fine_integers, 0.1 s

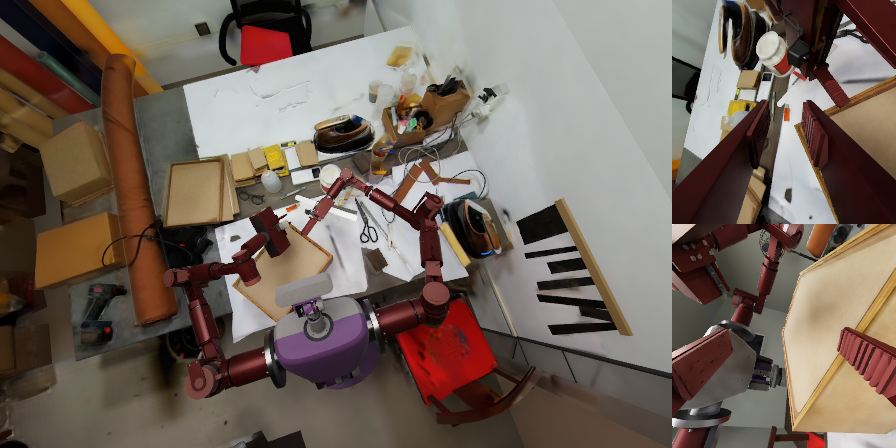R 406 -30 246, -61 79 -7, 27 12 -96, 90. L 457 27 315, 45 -46 -77, -89 -17 -42, 26. Camera 139 -80 1417, 22 -7 -97, -29 -96 0
40620,-3006,24566,-14714,-7525,2854,9032,45733,2652,31512,21275,-20096,10616,2595

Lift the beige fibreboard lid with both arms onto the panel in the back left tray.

40706,-2993,23943,-15048,-7485,2786,9200,46021,2631,30534,20978,-19905,10564,2645
